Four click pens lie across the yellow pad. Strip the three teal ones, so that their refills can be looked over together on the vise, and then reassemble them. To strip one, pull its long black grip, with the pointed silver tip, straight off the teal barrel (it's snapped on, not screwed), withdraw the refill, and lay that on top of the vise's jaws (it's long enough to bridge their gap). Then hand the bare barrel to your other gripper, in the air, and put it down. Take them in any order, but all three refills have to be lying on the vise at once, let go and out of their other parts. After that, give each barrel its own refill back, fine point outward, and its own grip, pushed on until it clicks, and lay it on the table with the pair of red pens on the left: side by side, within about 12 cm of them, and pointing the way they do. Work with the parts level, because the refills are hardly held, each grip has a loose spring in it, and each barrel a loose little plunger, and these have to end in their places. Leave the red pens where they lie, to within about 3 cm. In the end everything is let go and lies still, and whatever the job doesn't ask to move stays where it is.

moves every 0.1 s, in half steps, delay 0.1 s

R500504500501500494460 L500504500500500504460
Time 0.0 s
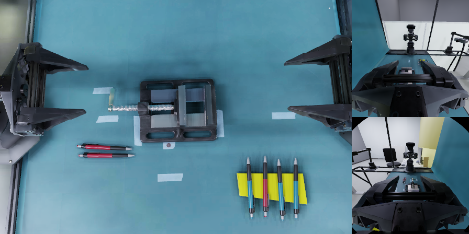C576 R542624292400501499499498600070 L459625292600503503503499400071

R500510500501500489460 L500510500499500511460
R500516500501500476470 L500518500499500524470
R498520499501500464489 L500520500499500536489
R497528496499504450500 L511528501499500549500
R497536492499506441500 L523538503499500558500
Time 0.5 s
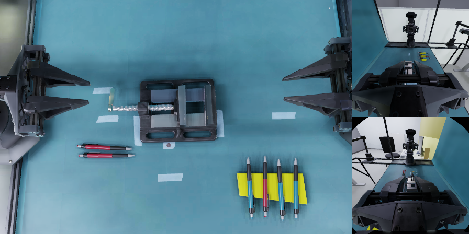C576 R543632292403525499499499600028 L459632292597526503503499400027

R497546485500516435500 L553556507498502564500
R496554478502522431500 L577568513499502567500
R495562466502532431500 L599578522496500568500
R494566459496540433500 L610580523497500566500
R492572446490550436500 L615580526500500565500
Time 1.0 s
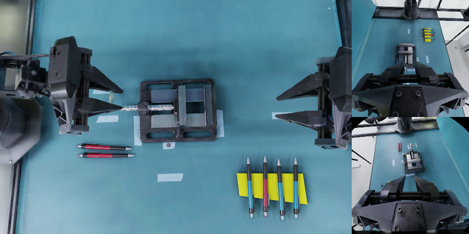C576 R544648285433573512518500598028 L475650294569572500502498400027

R490574436484558440500 L618574525500500561500
R489568429482564452500 L611564526501500550500
R491564426481566463500 L603554526500500538500
R490552423486566479500 L578528523501500523500
R489542422491564491500 L555510520501500512500
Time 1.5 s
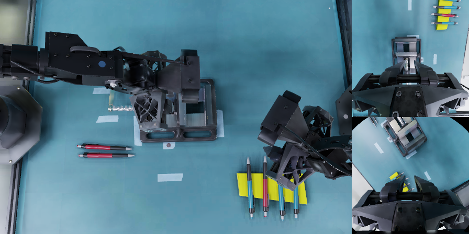C576 R543666271474594524564498577028 L496668297535594499501499400027

R487534421496562500500 L532488512
R486532423499564502500 L517478511
R487530421500564504500 L511474510501498494500
R486528423500564504500 L509472509501498494500
R488524428500556504500 L509472509501498494500
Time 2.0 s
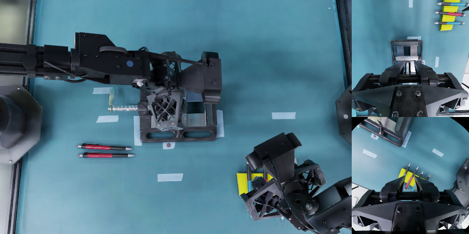C576 R542675256489594532592497540028 L499670297532595499501499400027

R488522435500552504500 L509472509501498494500
R489512447500542504500 L507478508
R491508457498536504500 L504480505
R491500469498524504500 L504482502
R493494478498516504500 L500490500
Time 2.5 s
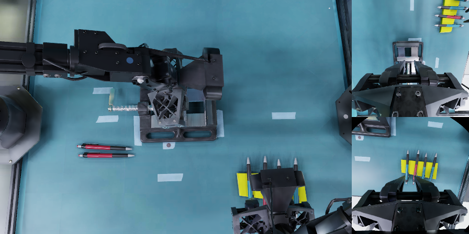C576 R540682244501594534600497506028 L500668299533594500501499400027

R493486487500508504500 L500492500
R495484493500504504500
R494482495
R493482496
R495482497
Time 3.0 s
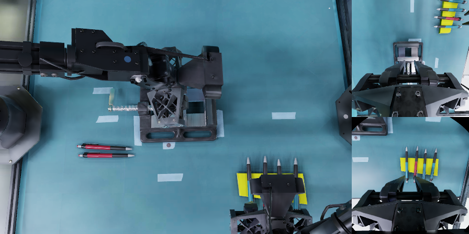C576 R540683242502594535600497501028 L500667299534594500502499400027

R495484497
R495484497
R495486497
R498488499
R496490498
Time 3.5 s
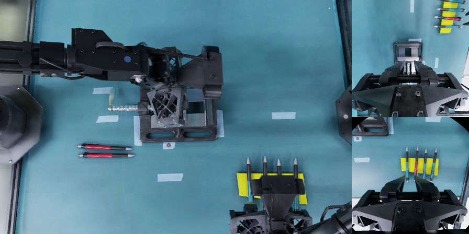C576 R540682242502594535600498501028 L500667299534594500502499400027

R498492499
R500496500
hold
hold
hold
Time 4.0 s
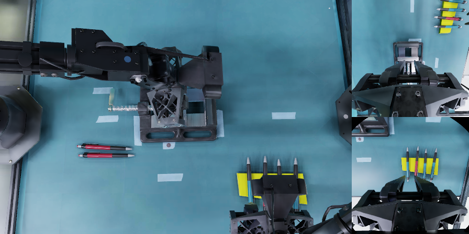C576 R539681242501594534600499501028 L500667299534594500502499400027

hold
R496502503
R492500503
R488510505
R487518507
R489538508
R493556510
R498570508
R504574513505500496500
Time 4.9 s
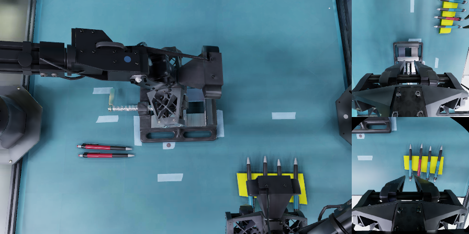C576 R537686241498595532600502501028 L500667299534594500502499400027

R506564514505500494500
R508554515505500494500
R508538515505500494500
R508528515505502494500
R508522515505502494500
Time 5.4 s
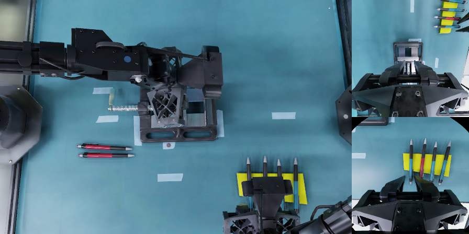C576 R537692241498595532600501502028 L500667299534594500502499400027

R508522515505502496500
R508520515505502496500
R508518515505502496500
R505514512
R505510507
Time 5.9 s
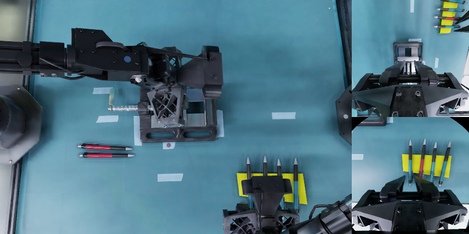C576 R537694242500594534600500502028 L500667299534594500502499400027

R503506504501500498472
R502502501501500498472
R500502500500500500485
R500500500500500500492
R500500500500500500492
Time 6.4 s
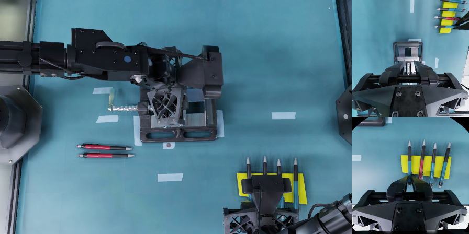C576 R538695242500594534600499501009 L500667299534594500502499400027

R500500500500500500492
R500486500
R499476502
R499454506500496500492 L500496500
R495432509498494504492 L500492500
R493424526495486509492 L501482507503500499500
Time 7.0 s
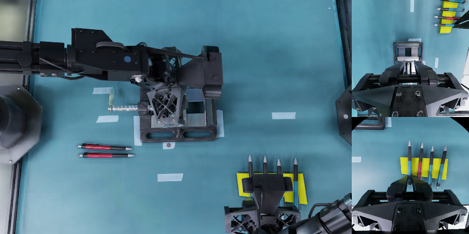C576 R538691244501593536600498502009 L500667299533594500502499400027

R493426544494478511492 L503472511
R494446569495468513492 L506466537513500497500
R493462587496462516492 L506464562521500499500
R493472609494454520492 L506468593531500500500
R493472622492446520492 L508470610538500500500
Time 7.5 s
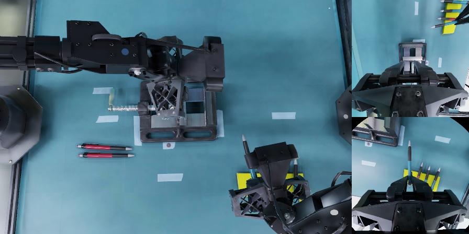C576 R538682260485594532596506527009 L501661307534594510501510401027

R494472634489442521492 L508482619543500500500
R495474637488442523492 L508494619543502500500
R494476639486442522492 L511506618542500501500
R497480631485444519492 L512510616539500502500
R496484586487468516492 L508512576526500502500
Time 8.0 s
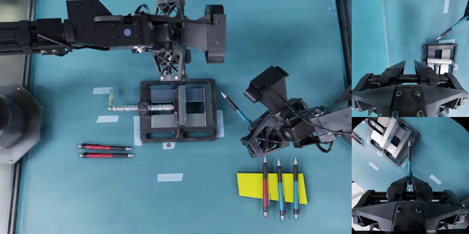C576 R538678290463593510570520568008 L502658332535586538501540408027

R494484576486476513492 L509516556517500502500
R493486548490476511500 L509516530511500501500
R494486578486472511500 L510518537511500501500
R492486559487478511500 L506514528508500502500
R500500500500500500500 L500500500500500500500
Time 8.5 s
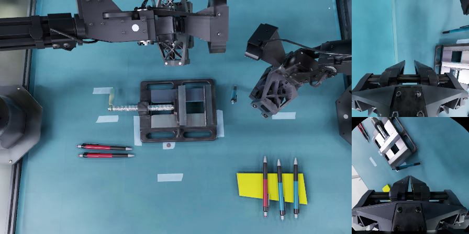C576 R539676305458591496553528580000 L503659339535582545501548412027

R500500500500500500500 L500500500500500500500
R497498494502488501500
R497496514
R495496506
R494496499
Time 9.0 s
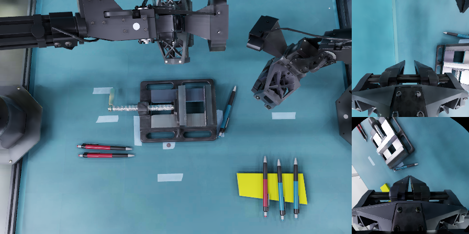C576 R540676307459591494552528580000 L503659340534582546501548412027

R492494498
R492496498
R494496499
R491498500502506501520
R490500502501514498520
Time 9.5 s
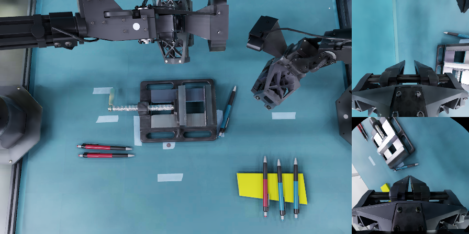C576 R540676307459591495553529580005 L503659340534582546501549413027

R486504502500530491515
R480508503501544485500
R476510503500558478500
R475512505499568475500
R476514508496572473500
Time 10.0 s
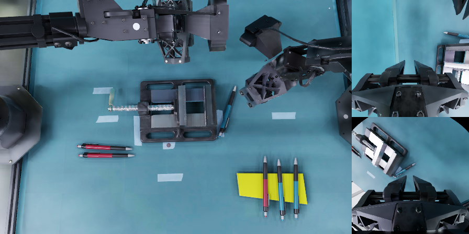C576 R537679307472596506584521550019 L503659340535582546501549413027

R475516509493574474500
R474516507490576477500
R475518505487578477500
R474522502484570483500
R478532502483564485500
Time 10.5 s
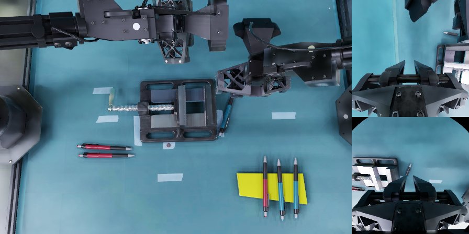C576 R532683308494600506600506493019 L503659340535582546501549413027

R486530506487546491500
R490522506492532494500
R493510505496518498500
R495502504498508499500
R495496504
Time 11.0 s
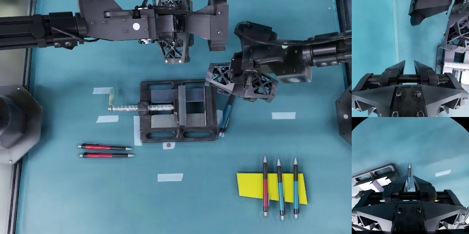C576 R530688308500600500595500470019 L503659340535582546501549413027

R497496505
R497496505
R497498505
R498498504
hold
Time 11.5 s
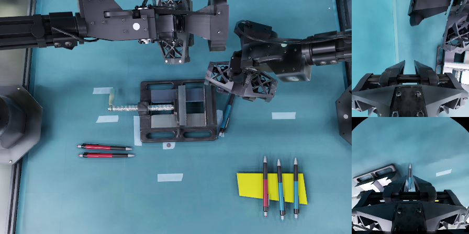C576 R530688308500600500595500469019 L503659340535582546501549413027

hold
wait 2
R501506503
R496510507502502501500
R499512506
R498512504
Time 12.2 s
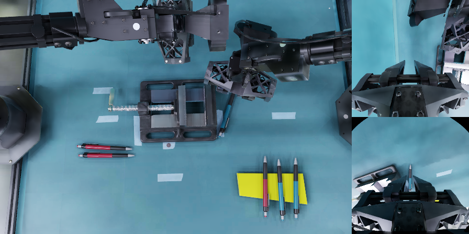C576 R529689309500600501595501468019 L503659340535582546501549413027

R500516500
R500512500
R503514499
R504516500
R505514498
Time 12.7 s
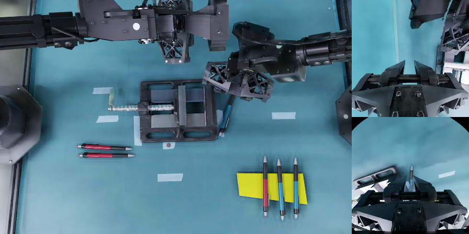C576 R528691309499600501595502468019 L503659340535582546501549413027

R509516500
R507518499
R510518498
R512518499
R513520497
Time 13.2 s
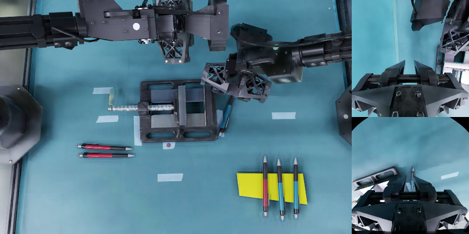C576 R527693310498600501595502468019 L503659340535582546501549413027

R514518498
R513516497
R513516497
R513516497
R513518497
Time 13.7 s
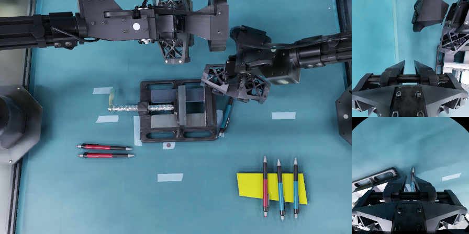C576 R528695310498600501595502468019 L504659340535582546501549413027

R513516497
R513516497
R513518497
R500500500500500500500
R500500500
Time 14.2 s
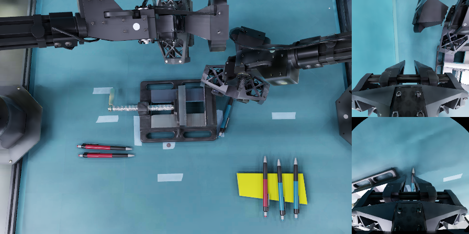C576 R527696310498600501595502468020 L504659340535582546501549413027

R501500498
hold
R501498498
R501496498
R504492497
R508490497498500499500
R510488498
R512490499496500498500
R514492498
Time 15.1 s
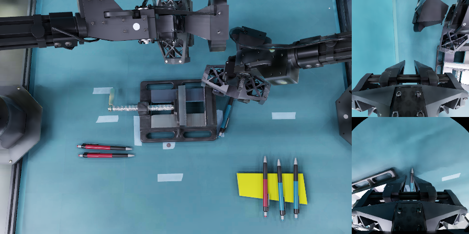C576 R528696310500600501594500467020 L503659340535582546501549413027

R513492500
R510492498
R510492498
R510494498
R511494497
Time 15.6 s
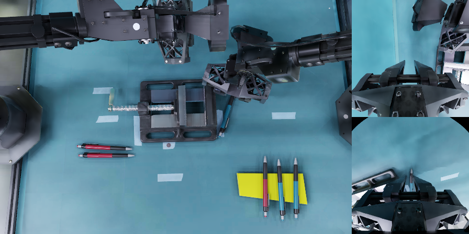C576 R529695310500600500594500467020 L503659340535582546501549413027

R505494498
R504498500
hold
hold
hold
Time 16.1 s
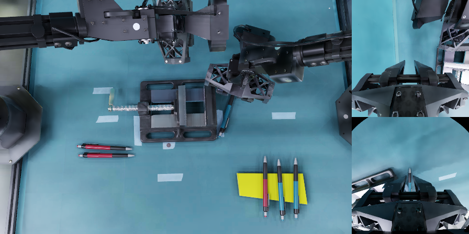C576 R530695310500600500595500467020 L503659340535582546501549413027

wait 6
R500506500
R500510500
R501512498
R503514499
R503518499
R503518499
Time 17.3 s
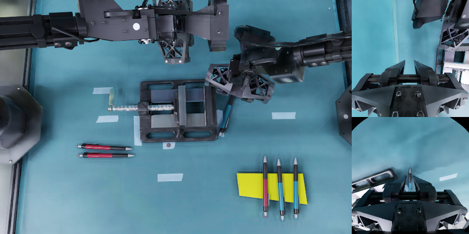C576 R530695310498600500595501467020 L503659340535582546501549413027

R503520499
R503522499
R505524498
R505522498
R505520498
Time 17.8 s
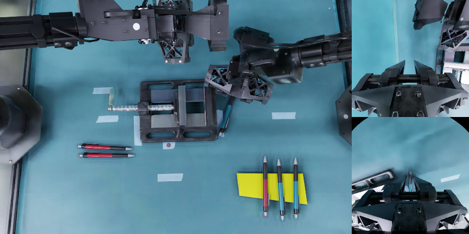C576 R530697310498600500595502467020 L503659340535582546501549413027

R505522498
R504522500
R505520498
R505516498
R500500500500500500500
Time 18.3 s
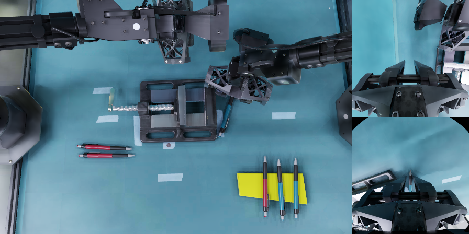C576 R530698310498600500594502467020 L503659340535582546501549413027

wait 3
R501502498500500500480
R500502500500500500480
R500500500500500500491
R501502498500500500492
R501502498500500500492
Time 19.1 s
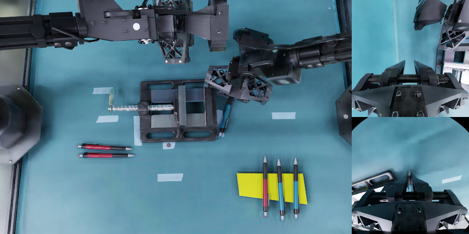C576 R530698310498600500594502467009 L503659340535582546501549413027

hold
R503496499
R501492498
R503486499501492498492
R502482501500486500492
R504484505500470500492
R507488508500456500492
R512494508499450497492
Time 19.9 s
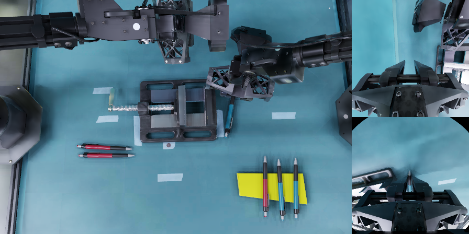C576 R531696310499600500598501481009 L503659340535582546501549413027

R514494507501448498492
R512494508500450500492
R512496508500452500492
R508502506500468500492
R504508505500482500492
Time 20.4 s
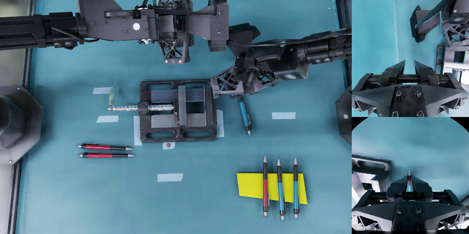C576 R535697311501600499597499523009 L503659340535582546501549413027

R499508502502492501492
R499510502
R499508502
R500506500
R503506499
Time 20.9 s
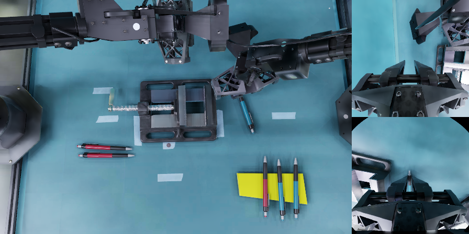C576 R534697312500600500597500526008 L503659340535582546501549413027

R502506501
R501506498499500497514
R500504500500500500512
R500502500500500500510
hold
hold
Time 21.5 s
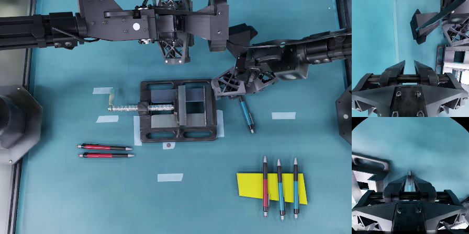C576 R535698312500600500597500526020 L503659340535582546501549413027

hold
R500492500
R500484500
R500470496502500501508
R497456494503500504508
R498454478512500506500
R502458461520500508500
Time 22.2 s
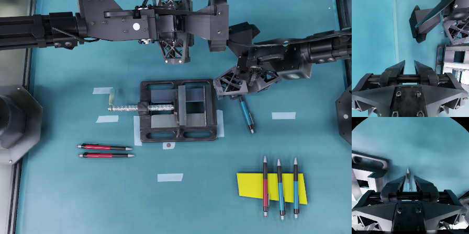C576 R536694311502600502597498525027 L503659340535582546501549413027

R509470444528498510500
R513478437532496512500
R514482438534494513500
R512482438534494513500
R510486454527494509500
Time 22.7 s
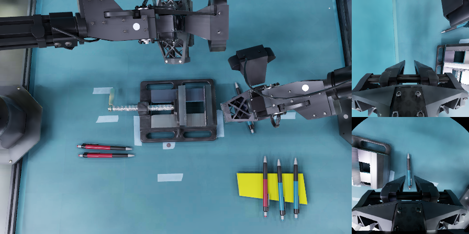C576 R539691298495597525597499524027 L503659340535582546501549413027

R508488468519494507500
R504490488509498505500
R504490497
R502492501
R501494503
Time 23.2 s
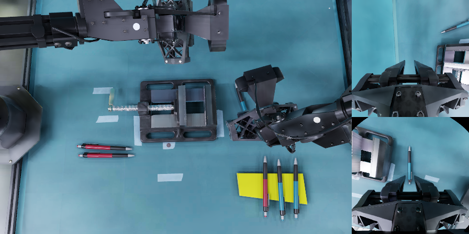C576 R540690293493595532596499527027 L503659340535582546501549413027

R499492502
R499492502
R500494500
hold
hold
hold
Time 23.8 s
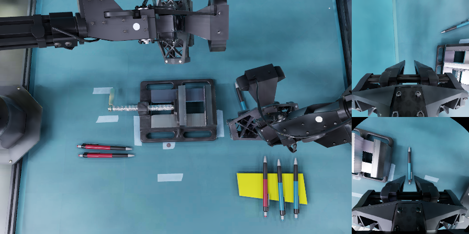C576 R540689294492594532597499526027 L503659340535582546501549413027

hold
R501510498
R501520498
R500534496
R501548494501498498500
R504550497
R504544497
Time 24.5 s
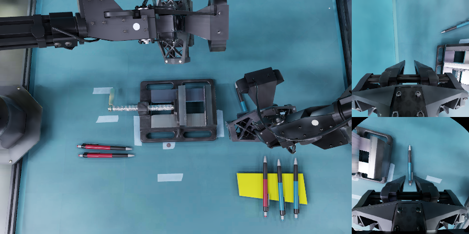C576 R539694293490594532596501526027 L503659340535582546501549413027

R503528499
R504518500
R504512500
R505510498
R504510500
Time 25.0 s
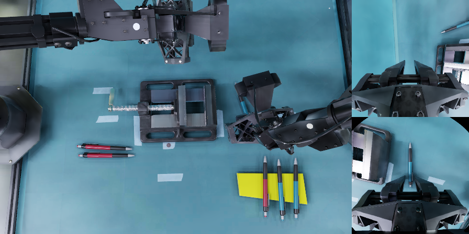C576 R539697293490594532596501527027 L503659340535582546501549413027

R503510499
R503506499
R503504499
R502502501501498498473
R500502500501498498473
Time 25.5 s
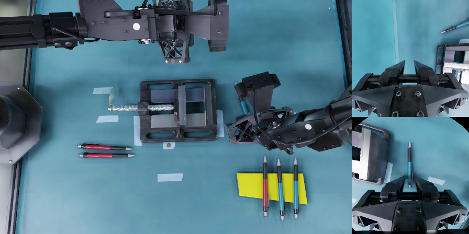C576 R539698293491594532596500527015 L504659340535582546501549413027

R502502501501500498485
R502502501501500498492
R502502501501500498492
R502502501501500498492
R504490502
R502480501
R499458502
